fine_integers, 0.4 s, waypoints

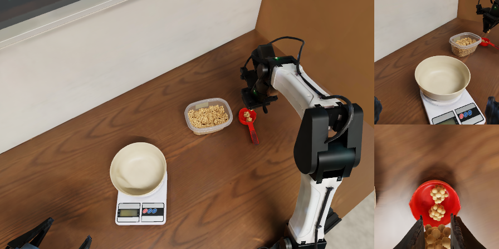R 412 -450 93, 17 -9 -98, -29 -95 4, 20. L 311 173 262, 55 -80 -24, -82 -57 0, 88. Camera 146 -7 792, 40 -27 -88, -55 -84 0
41177,-45050,9258,30306,-4515,2809,2015,31120,17282,26208,18625,-9762,14581,8758

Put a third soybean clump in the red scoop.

40860,-44840,3621,30492,-4544,2299,1884,31123,17281,26211,18627,-9765,14581,8810
